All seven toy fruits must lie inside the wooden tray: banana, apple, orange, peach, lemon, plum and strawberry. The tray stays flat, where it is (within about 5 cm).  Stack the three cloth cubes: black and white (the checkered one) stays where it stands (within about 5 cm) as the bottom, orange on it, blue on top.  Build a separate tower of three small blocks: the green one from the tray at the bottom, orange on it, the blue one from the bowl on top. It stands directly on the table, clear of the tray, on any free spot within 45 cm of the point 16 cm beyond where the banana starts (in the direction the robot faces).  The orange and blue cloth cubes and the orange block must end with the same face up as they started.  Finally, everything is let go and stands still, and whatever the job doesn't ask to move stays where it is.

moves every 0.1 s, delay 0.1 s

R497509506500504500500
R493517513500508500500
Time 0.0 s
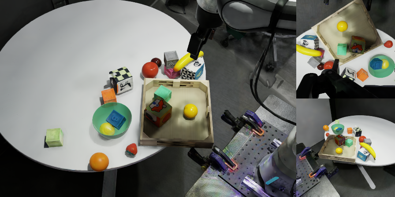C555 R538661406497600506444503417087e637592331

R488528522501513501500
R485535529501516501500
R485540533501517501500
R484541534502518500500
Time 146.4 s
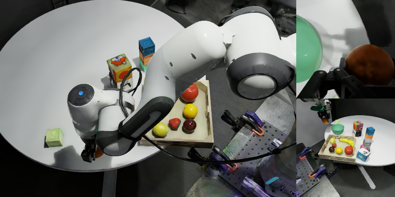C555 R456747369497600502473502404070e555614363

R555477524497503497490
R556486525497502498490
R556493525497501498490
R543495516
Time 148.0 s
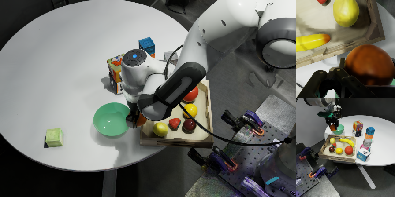C555 R492749401501600501461501408070e571603371

R536498520499500501490
R536498521
R539500525499500501490
R532498518
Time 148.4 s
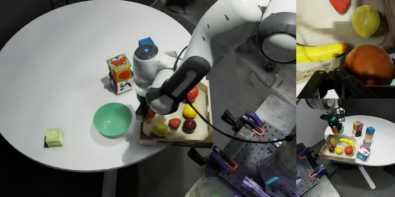C555 R501751409501600501459502409070e573602374

R533500519498500501490
R534502520498500502490
R537505524
R531503518
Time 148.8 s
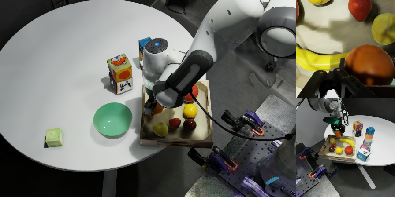C555 R509754417501600501457501410070e575602377

R530510518499500501490
R528516516499501501490
R527520515
R523519512
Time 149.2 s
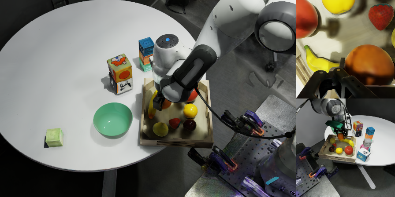C555 R516757424501600501455502411070e576603380

R518520508499500501490
R512518504
R508517501499500502490
R506514500
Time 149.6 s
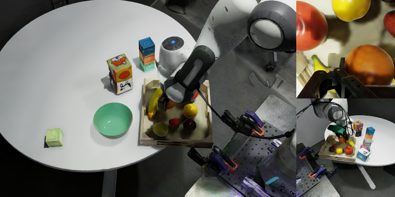C555 R521763427501600501453502412070e574606384

R505512500
R505510500
R504509500
R503508500
